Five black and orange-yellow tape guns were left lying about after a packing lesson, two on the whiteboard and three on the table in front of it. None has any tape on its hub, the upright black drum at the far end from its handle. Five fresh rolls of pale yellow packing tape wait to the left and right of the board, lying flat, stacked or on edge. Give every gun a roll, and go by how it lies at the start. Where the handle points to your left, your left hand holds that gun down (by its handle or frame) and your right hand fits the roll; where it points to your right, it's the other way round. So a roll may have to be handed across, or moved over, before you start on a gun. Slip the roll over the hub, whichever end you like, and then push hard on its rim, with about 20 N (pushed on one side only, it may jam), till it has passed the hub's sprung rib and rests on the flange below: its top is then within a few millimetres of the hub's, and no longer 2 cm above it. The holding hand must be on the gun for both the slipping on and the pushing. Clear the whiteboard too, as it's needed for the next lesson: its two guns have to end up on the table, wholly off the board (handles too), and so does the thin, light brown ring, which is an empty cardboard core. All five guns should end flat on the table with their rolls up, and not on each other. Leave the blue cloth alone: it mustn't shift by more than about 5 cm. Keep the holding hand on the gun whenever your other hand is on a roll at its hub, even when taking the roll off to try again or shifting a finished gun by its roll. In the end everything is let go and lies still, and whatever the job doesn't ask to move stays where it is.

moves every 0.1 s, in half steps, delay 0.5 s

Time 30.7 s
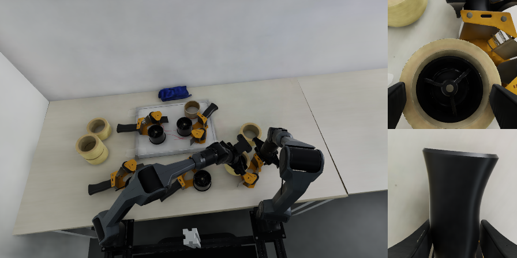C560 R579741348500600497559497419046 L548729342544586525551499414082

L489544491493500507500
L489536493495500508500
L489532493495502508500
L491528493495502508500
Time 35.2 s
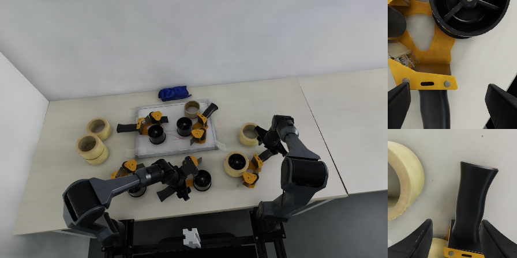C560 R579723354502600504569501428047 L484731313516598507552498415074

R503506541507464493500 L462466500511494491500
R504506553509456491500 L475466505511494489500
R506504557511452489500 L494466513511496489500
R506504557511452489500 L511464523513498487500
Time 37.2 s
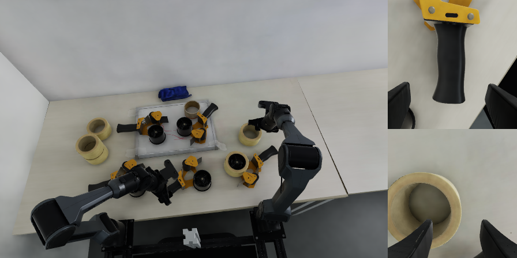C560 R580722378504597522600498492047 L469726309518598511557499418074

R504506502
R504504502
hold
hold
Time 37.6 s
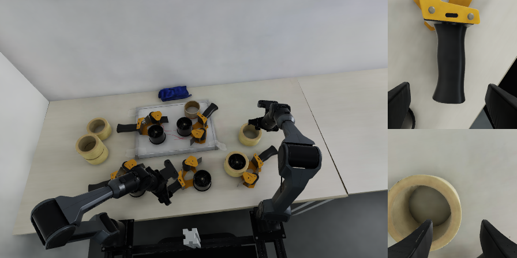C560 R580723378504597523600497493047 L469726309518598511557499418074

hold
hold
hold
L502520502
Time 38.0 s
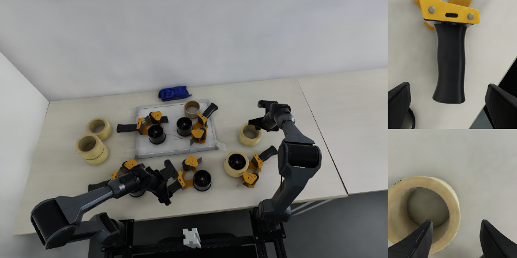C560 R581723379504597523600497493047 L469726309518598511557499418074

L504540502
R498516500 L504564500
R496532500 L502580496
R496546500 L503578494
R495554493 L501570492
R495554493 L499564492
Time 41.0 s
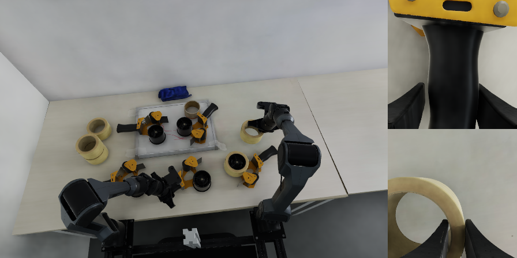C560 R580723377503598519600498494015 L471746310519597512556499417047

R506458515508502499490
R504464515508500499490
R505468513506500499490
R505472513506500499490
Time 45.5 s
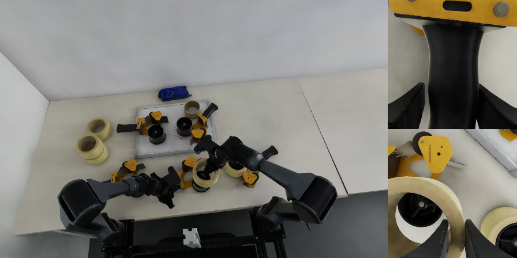C560 R519710332484597517565497576015 L471746310519598512556499417047

R489522493
R489522493
R491522495
R494514497
R498508502
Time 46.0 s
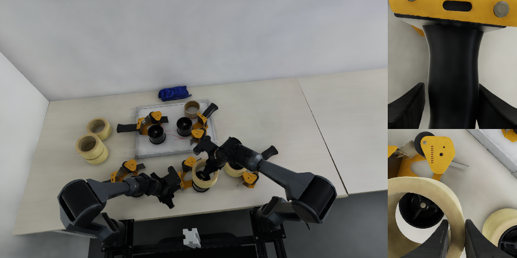C560 R518711331484597517564497577015 L471746310519598512556499417047

R502512504
R504520504
R504526502
R504528504
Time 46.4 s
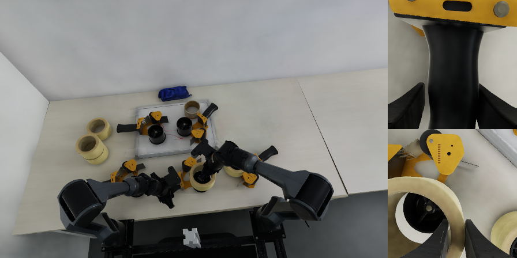C560 R516715329483597516565498576015 L471746310519598512556499417047

R501528506
R499526508
R497532508500500498506
R502542504
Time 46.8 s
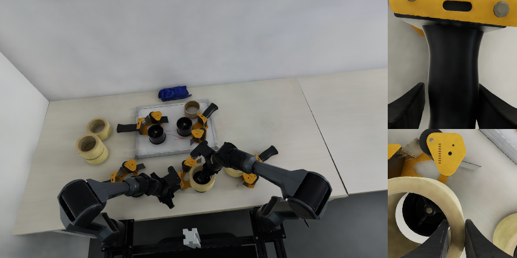C560 R516717329483597516565498576015 L471746310519598512556499417047

R502548502
R500550502
R500534504
R500518502
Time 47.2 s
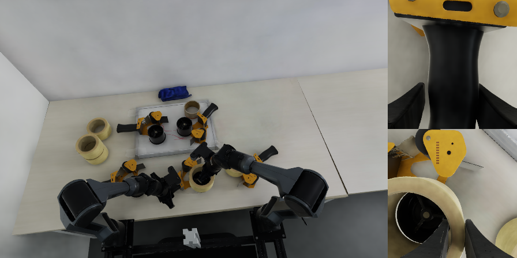C560 R515721330483597517565498576015 L471746310519598512556499417047

R500508500500500500521
R500506500500500500521
R502506498500500498512
R506508497
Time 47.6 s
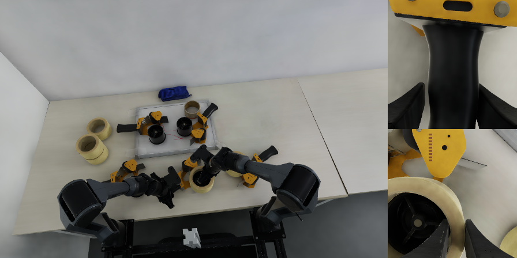C560 R516729331484597517565497576015 L471746310519598512556499417047

R507508495
R506506497
R503480492500498498525
R497454490500498498525
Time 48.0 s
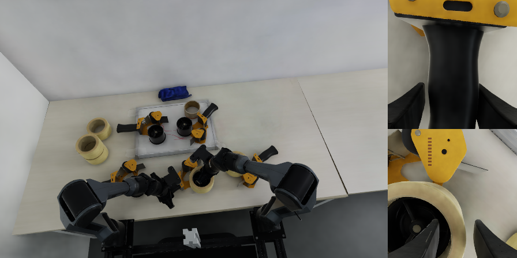C560 R515728331483597518565498576035 L471746310519598512556499417047

R488450479500492500536
R479456475504486502525
R479470475504484504512
R480476480504486504500
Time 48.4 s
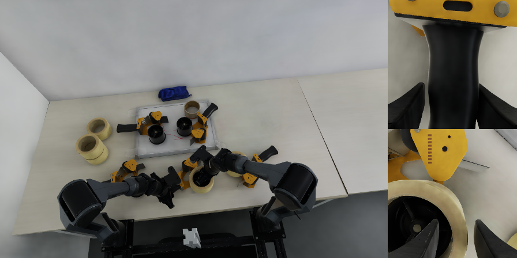C560 R515729330484597517565498576047 L471746310519598512556499417047

R487480489504490502500
R487484489502490502500
R487486489502490504500
R485488488504488504500
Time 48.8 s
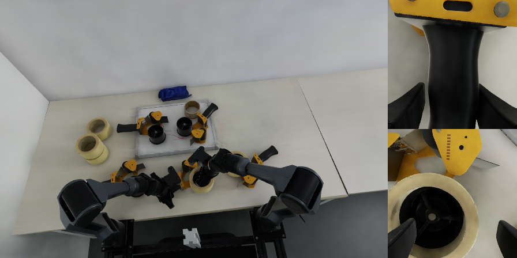C560 R513724326483597516561498579082 L471746310519598512556499417047

R485488486504488504500
R483490486504488504500
R489490491502492504500
R492492497502496504500
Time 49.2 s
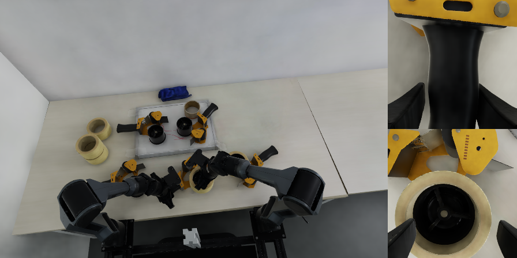C560 R512723324482597516556497582082 L471746310519598512556499417047

R494492499
R494492499
R496492500
R496492500
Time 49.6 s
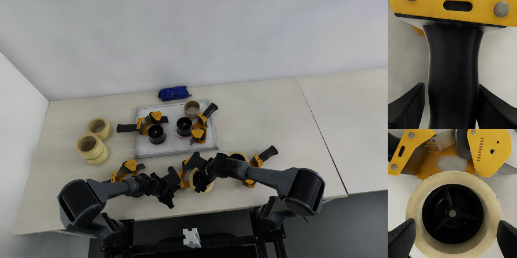C560 R510723322481597515552497586082 L471746310519598512556499417047

R496492500
R498496500
hold
hold
hold
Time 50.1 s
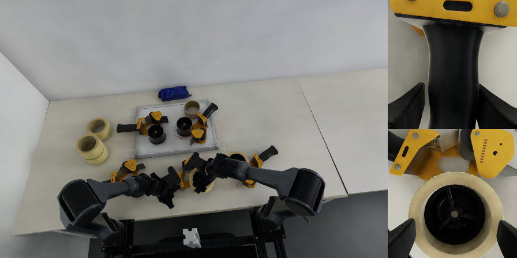C560 R509722322480597516551497586082 L471746310519598512556499417047

hold
R500510500
R500520498
R500528498
R500532498
R502534498
R502530500
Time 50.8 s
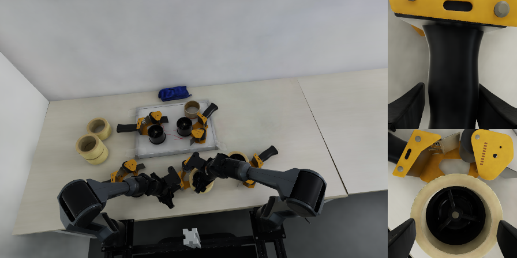C560 R509722322479596516551497586082 L471746310519598512556499417047

R502528498
R504532496
R509534495496500496500
R511538493495502493500
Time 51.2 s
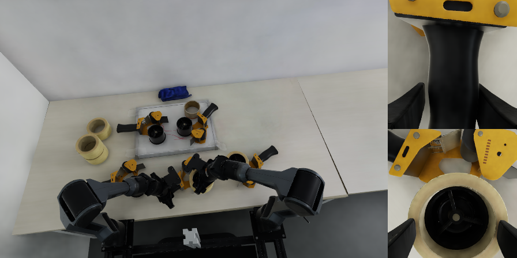C560 R509725322478596517551497586082 L471746310519598512556499417047

R513536493495502491500
R515532492493502491500
R517528490495502491500
R517524490495502491500
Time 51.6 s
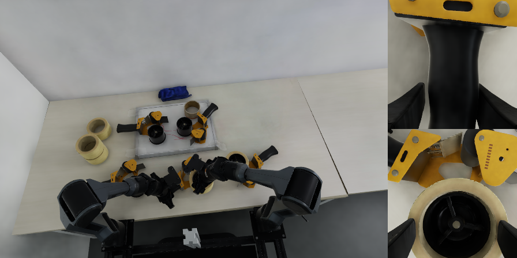C560 R507727323475595518551497586082 L471746310519598512556499417046

R517524490493502491500
R517522490493502491500
R517520492495500491500
R515514494497500494500
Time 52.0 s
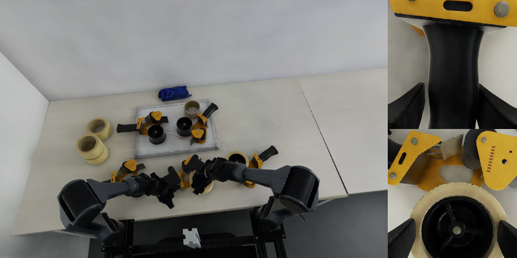C560 R507728323474595518550497586082 L471746310519598512556499417046

R511510495497500494500
R511510495
R508508497
R508508497
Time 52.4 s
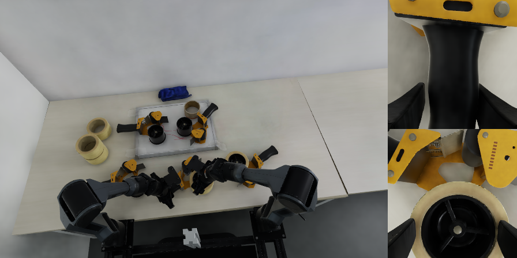C560 R508730322476595517551497586082 L471746310519598512556499417046

R508508497
R508508497
R508508497
R509508495
R509508495
R509508495
R508508497
R508508497
R508478497
R508448497
R506450497
R491426509503500506460
R473404521509500513460
R471384525510502515468
R475406521511502513487
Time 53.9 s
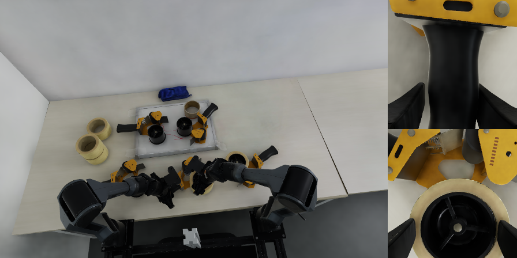C560 R510729321480597514551498586082 L471746310519598512556499417046

R477406526510502515500
R477400530510504515500
R474386533512504517500
R479404528512504517500
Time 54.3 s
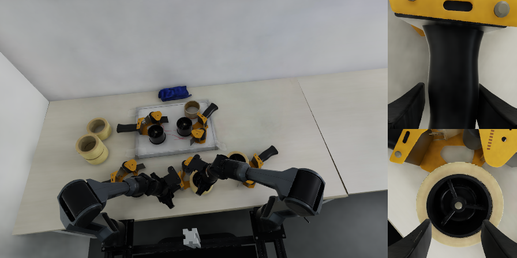C560 R511720320482598513551498586041 L471746310519598512556499417046

R478406534512504515500 L500500500500500500528
R475402541512506517500 L502500502500500500528
R472390551514508518500 L502500502500500500523
R477412542512506515500
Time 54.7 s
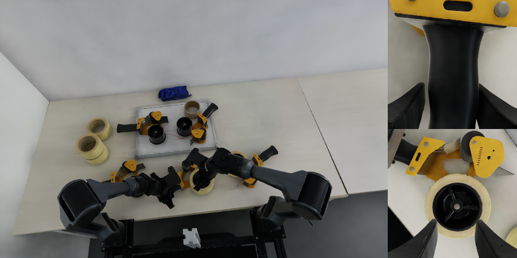C560 R509709322480597514552498585037 L471746310519598512556499417046

R474430553513508513500 L502486504
R470442571513512513500 L502474504
R464440587512514515500 L502464504
R470448569512510515500 L502472504
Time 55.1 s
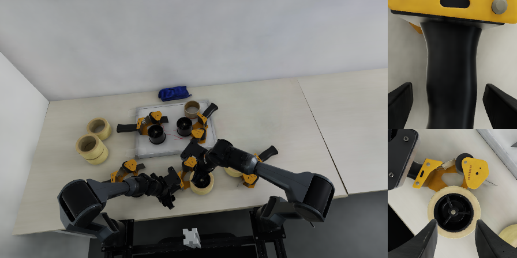C560 R506698326476595518554498584037 L470746309518598510556498417073

R472456571513510513500 L500464504
R469462579513510513500 L499452506
R463462594514512516500 L500442504
R467462577514508516500 L498456504
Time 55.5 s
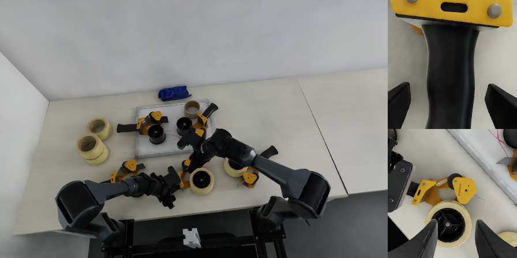C560 R502692335474594521559498581037 L471743309519598510557498418074

R471458579516508516500 L498464504
R472458587518510516500 L498464504
R471456601518512516500 L500460504
R477456582516510516500 L498470504
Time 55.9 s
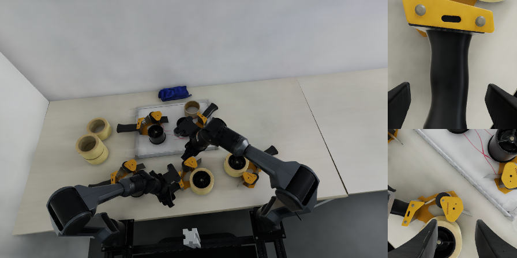C560 R499691345475594524564498576037 L471736309519598510557498418074

R483456583516510516500 L497482506
R486454589518510516500 L497492506
R486454603520512516500 L499494506
R487454583519510514500 L499494506
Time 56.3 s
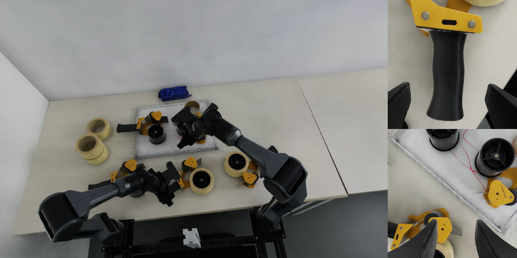C560 R496692356474592528569498573037 L471730309519598510557497418074

R491454581519510514500 L499494506
R496452590519510514500 L499496506
R501450603519514514500 L500498504
R501452583519510512500
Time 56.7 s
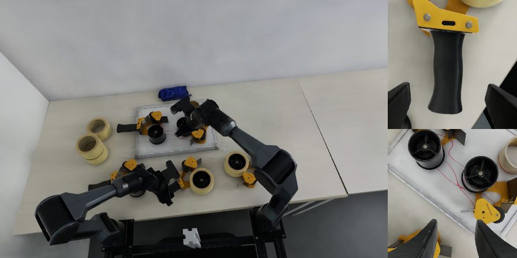C560 R495692368473591532573497568037 L471729309518598510556498417074

R505452581519510512500
R511452586519512512500
R517450601519514512500
R513450578517510512500
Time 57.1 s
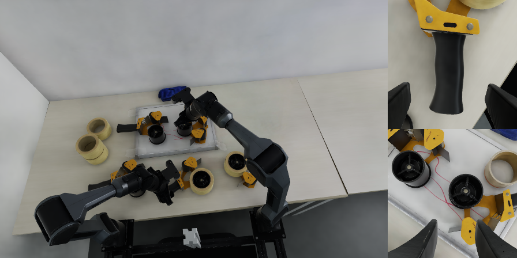C560 R495692381473589537577497563037 L471728309518598511556498417074

R518452576517510510500
R521456579517510510500
R526456591519512510500
R524456573517510508500
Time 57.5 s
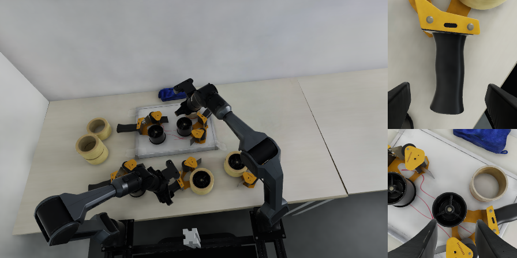C560 R496692392474587541581497558037 L471728309518598511556499417074

R523474565515508508500
R521490563515508506500
R522502571515508506500
R515486560517506508500
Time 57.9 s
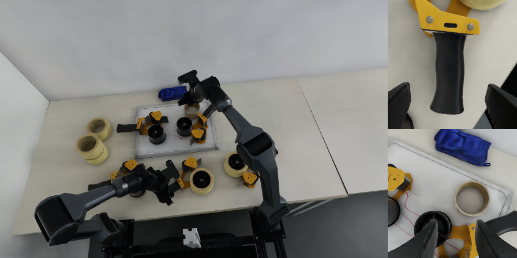C560 R499693404475585546585497553037 L471728310518598511556499417074

R511494547517504508500
R507504541515502506500
R508522539513502506500
R506512533513502506500
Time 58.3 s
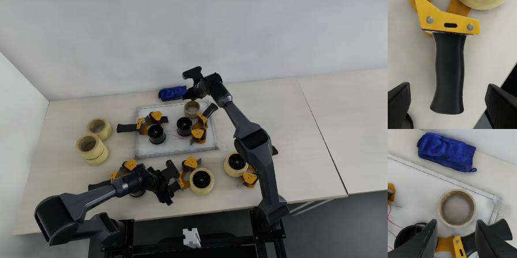C560 R503699412477585547587497548037 L471728310518598511556499417074

R508516533513502506500
R506514533513502506500
R506514535513502506500
R506510533511502505500
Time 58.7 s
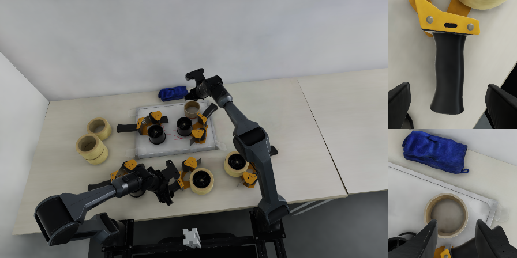C560 R505708417478585548588497547037 L471728310518598511556499417074

R503492530513502506500
R501482528513502506500
R501476528515502506500
R501476528515502506500
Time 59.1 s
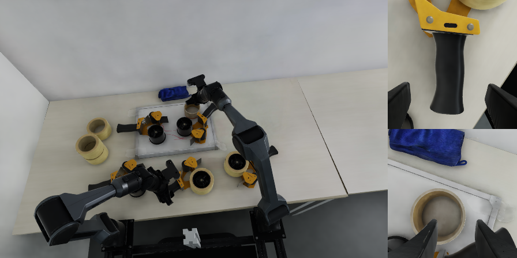C560 R507719418479586547589497546037 L471728310518598511556499417074

R501476528513502506500
R501474528513502506500
R503472528513502506500
R503468530513502506500
